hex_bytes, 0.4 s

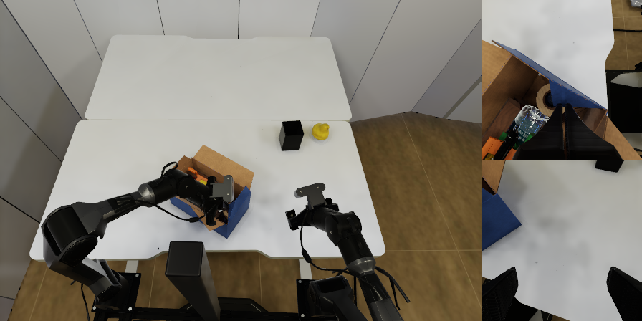R 206 803 346, -18 83 53, 95 0 32, 87. L -25 835 369, 51 86 9, 3 9 -100, 0. Camera 997, 2 84 54, 100 -3 0

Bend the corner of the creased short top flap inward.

8008008008008008002377BD8E172079E77E7F5FFC
